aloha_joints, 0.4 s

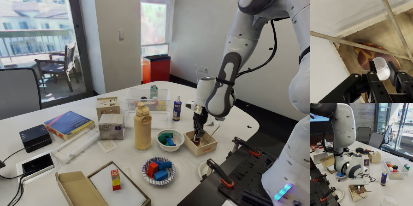R joints -29 41 3 -137 -41 178 -37, 415 -132 51, 0 0 -100, -76 64 0, 25. Camera 30 523 648, 66 -58 -47, -65 -76 2
[-0.505, 0.721, 0.048, -2.389, -0.714, 3.099, -0.641, 0.28]

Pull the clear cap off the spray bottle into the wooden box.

[-0.492, 0.739, 0.038, -2.374, -0.717, 3.107, -0.632, 0.00]
